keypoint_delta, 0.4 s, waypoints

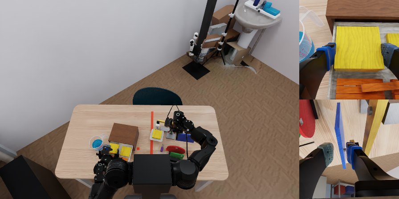R 181 1073 499, 22 97 3, 21 -8 97, 21. L -255 1172 412, 15 56 82, 98 -1 -18, 63. Camera 1279, -1 82 57, 100 1 0

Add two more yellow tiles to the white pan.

R500500500499500496501500504 L504457501487500503512500498
